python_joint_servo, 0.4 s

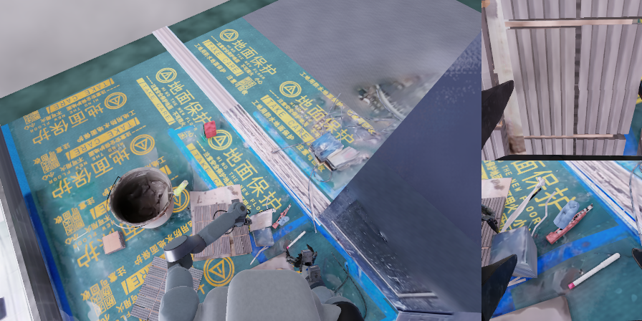R joints -115 71 28 122 13 -15 2, 288 -206 222, 78 14 -61, 16 -99 -2, 101. L joints 26 -74 42 -56 -116 32 -57, 435 77 7, 0 0 -100, 17 -98 0, 101. Camera 57 42 1520, 48 2 -88, 0 -100 -2
right.servo_j([-2.003, 1.234, 0.482, 2.135, 0.220, -0.254, 0.040])
right.gripper.move(0.101)
left.servo_j([0.447, -1.295, 0.725, -0.971, -2.027, 0.564, -0.997])
left.gripper.move(0.101)

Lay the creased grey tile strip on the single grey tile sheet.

left.servo_j([0.447, -1.295, 0.726, -0.974, -2.026, 0.563, -1.002])
left.gripper.move(0.056)
